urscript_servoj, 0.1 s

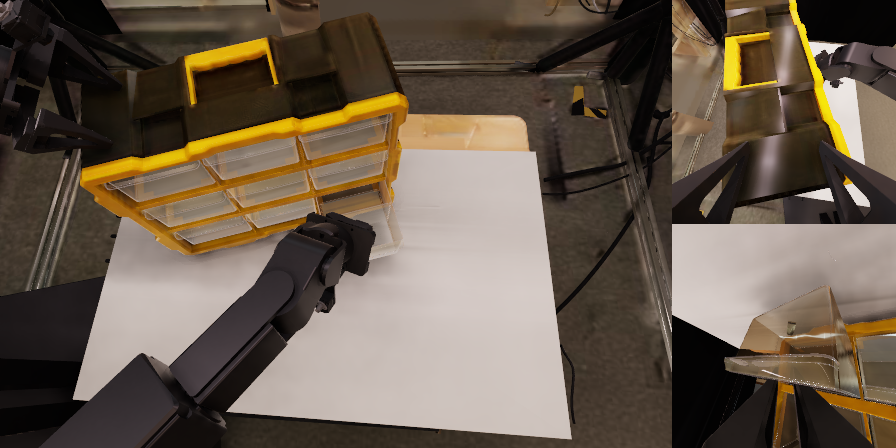R joints -94 -8 109 -32 83 -16 -42, 674 130 104, 46 43 -77, -81 55 -18, 17. L joints 139 -58 -103 124 112 59 -66, 397 255 331, 67 -8 -74, -11 -99 0, 80. Camera 640 -81 703, 0 36 -93, 98 -17 -7
servoj([-1.6473, -0.1329, 1.9111, -0.5558, 1.4502, -0.2795, -0.7320]) # right
rq_move(213) # right
servoj([2.4292, -1.0039, -1.8015, 2.1646, 1.9567, 1.0264, -1.1444]) # left
rq_move(51) # left

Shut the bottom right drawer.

servoj([-1.7204, -0.0005, 1.8732, -0.7453, 1.4267, -0.2950, -0.6935]) # right
rq_move(210) # right
servoj([2.4196, -1.0050, -1.8145, 2.1714, 1.9565, 1.0258, -1.1494]) # left
